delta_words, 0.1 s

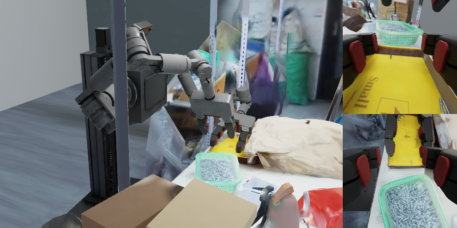R 222 732 1759, 22 79 57, 93 0 -37, 106. L 265 819 1799, -37 17 -91, -93 -5 37, 106. Base. Head 0 30. Camera 884, 0 34 94, 100 0 0

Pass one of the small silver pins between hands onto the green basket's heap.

R right 0 close 1 L right 8 near 6 tipnear 1 ccw 1 B500500500
